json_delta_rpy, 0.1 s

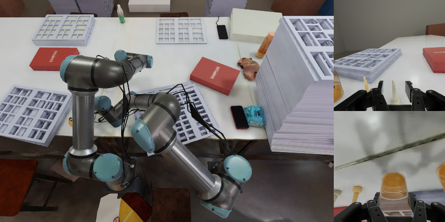R 401 559 55, 31 70 -64, -91 41 0, 59. L 619 536 87, -25 93 -26, 97 23 -10, 47. Camera -171 19 984, 51 1 -86, 1 -100 -1

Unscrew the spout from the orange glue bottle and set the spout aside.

{"right": {"grip": 0.23}}
